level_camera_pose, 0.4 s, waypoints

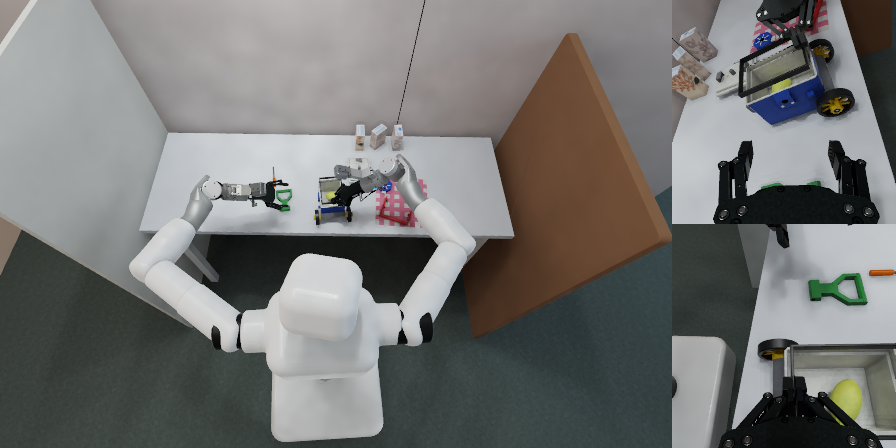R -2 1130 684, -76 64 -8, -10 0 99, 2. L -176 1103 694, 88 43 21, 0 45 -89, 70. Camera 1245, 1 89 46, 100 -1 0
R500782421424564492490500599002 L456776423588543521500545411070

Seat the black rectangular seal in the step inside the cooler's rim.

R499782421424564492489500599000 L456776423588543521499545411070
